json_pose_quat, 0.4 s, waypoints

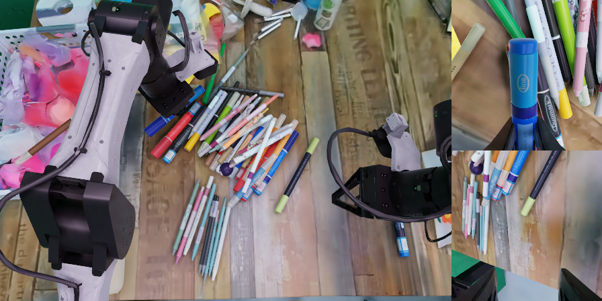R 238 -194 153, 16 49 -86, -14 -85 -51, 45. L 468 54 71, -4 -19 -98, -84 -52 13, 16. Camera 157 8 723, 31 -5 -95, -15 -99 0
{"right": {"position": [0.238, -0.194, 0.153], "rotation": [0.261, -0.959, 0.091, -0.060], "gripper": 0.045}, "left": {"position": [0.468, 0.054, 0.071], "rotation": [0.092, 0.871, -0.482, 0.028], "gripper": 0.016}}

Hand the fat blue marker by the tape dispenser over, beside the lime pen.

{"right": {"position": [0.301, -0.091, 0.183], "rotation": [0.477, -0.863, 0.147, -0.079], "gripper": 0.056}, "left": {"position": [0.398, -0.006, 0.136], "rotation": [0.329, 0.917, -0.227, -0.020], "gripper": 0.000}}
